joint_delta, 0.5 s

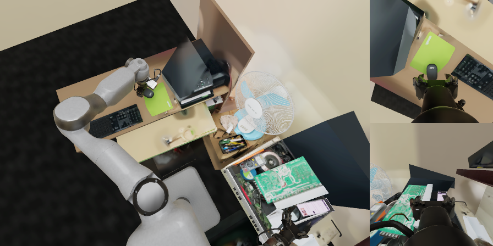R joints -77 80 33 117 7 -24 -6, 538 -220 141, 96 11 -24, 12 -99 2, 88. L joints 162 -21 -106 -79 1 -1 62, 136 770 74, -3 17 -98, -88 -48 -5, 87. Camera 125 219 1022, 13 25 -96, 89 -46 0

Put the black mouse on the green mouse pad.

L448543539572510475536501
